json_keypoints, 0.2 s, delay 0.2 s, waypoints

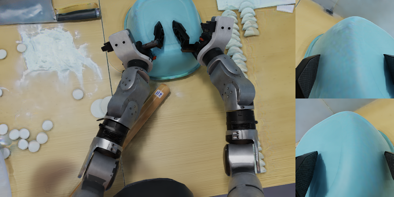R 456 -153 96, 90 27 -35, 4 -84 -54, 82. L 461 -42 95, 90 -26 -35, -3 -84 55, 82. Camera 87 6 967, 23 -4 -97, -16 -99 0
{"right": {"points": [347.8, -185.3, 137.8, 453.5, -110.2, 123.6, 457.7, -196.1, 68.4]}, "left": {"points": [353.4, -11.1, 136.8, 460.1, -84.7, 122.5, 462.9, 0.6, 67.0]}}

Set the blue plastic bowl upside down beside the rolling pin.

{"right": {"points": [348.3, -179.6, 147.0, 451.7, -101.0, 136.0, 458.7, -184.7, 77.7]}, "left": {"points": [351.5, -17.2, 148.9, 455.4, -94.3, 135.3, 460.8, -11.2, 78.5]}}
